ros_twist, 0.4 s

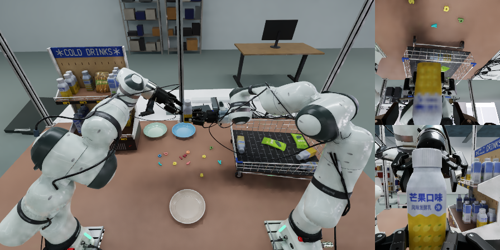R 473 -16 408, 1 100 0, 100 -1 0, 46. L 472 8 462, 0 -81 -59, 100 -1 1, 80. Camera -361 8 996, 79 -3 -61, -4 -100 0

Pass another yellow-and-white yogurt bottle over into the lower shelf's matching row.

right_twist: {linear: {x: 0.000, y: 0.000, z: 0.000}, angular: {x: 0.00, y: 0.00, z: 0.00}}
right_gripper: {position: 0.006}
left_twist: {linear: {x: -0.001, y: -0.035, z: -0.023}, angular: {x: -0.02, y: -0.03, z: 0.00}}
left_gripper: {position: 0.080}
